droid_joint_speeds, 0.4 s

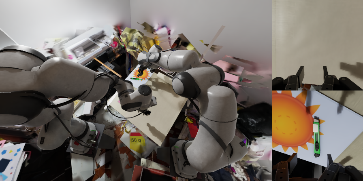R joints 27 43 5 -88 29 138 96, 617 58 94, -3 42 -91, -100 -4 1, 62. L joints -77 4 13 -144 -1 147 -42, 205 -33 104, 0 0 -100, -38 -93 0, 40. Camera -54 -41 864, 51 10 -85, 17 -98 -1

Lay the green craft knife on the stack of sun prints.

done
